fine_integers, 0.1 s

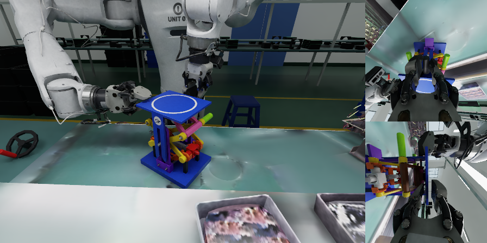R 391 -76 212, 8 100 2, -1 -2 100, 17. L 339 57 196, -10 -6 -99, 60 80 -11, 16. Camera 844 18 394, -87 0 -49, 0 100 0
39122,-7561,21182,801,21578,22011,1749,33888,5675,19616,-9740,-29088,1360,1558

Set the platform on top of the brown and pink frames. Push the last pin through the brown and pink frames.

39100,-10714,20917,1228,21455,21691,2226,34009,5696,19588,-9488,-28596,3342,0
